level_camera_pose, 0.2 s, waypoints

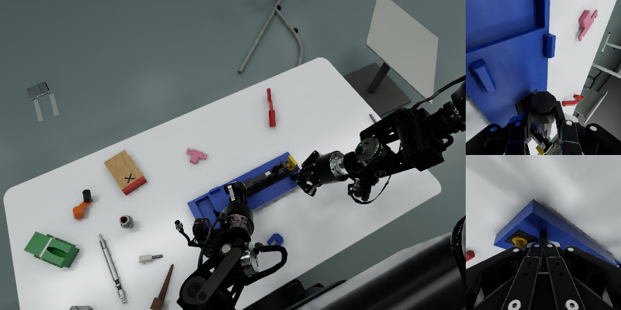R 176 811 332, -49 86 16, -31 0 -95, 0. L 20 782 283, 7 64 76, -34 -70 62, 32. Camera 847, 0 89 45, 100 0 0
R544703333451586516469500405000 L505695321507564576466430562032

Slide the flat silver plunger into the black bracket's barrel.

L505695321507564576466430562042
